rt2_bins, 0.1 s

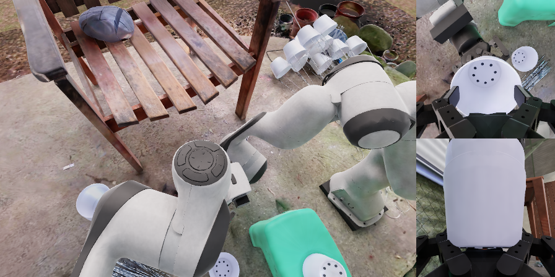R 118 129 278, -40 77 49, 89 47 -2, 71. L 130 106 367, 2 -2 -100, -99 12 -2, 79. Camera 18 156 969, 42 -22 -88, -45 -89 0

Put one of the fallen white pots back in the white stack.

0 128 128 128 128 128 128 43 128 128 128 128 128 128 18
